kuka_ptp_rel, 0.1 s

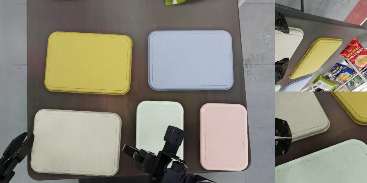R joints 26 -1 11 -104 -68 51 -31, 211 25 -110, 25 51 -82, -36 -74 -57, 2. L joints 26 18 21 -70 41 17 -56, 265 349 -98, 78 -49 -39, -7 -69 72, 54. Camera 300 -8 851, 10 -1 -99, -4 -100 1

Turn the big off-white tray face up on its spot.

R: PTP_REL {A1 -0.29, A2 -1.33, A3 1.12, A4 0.16, A5 -1.02, A6 -1.22, A7 -0.45}
R: GRIP(2.2)
L: PTP_REL {A1 -0.32, A2 -0.05, A3 0.10, A4 0.76, A5 -0.17, A6 -0.71, A7 -0.21}
L: GRIP(54.0)
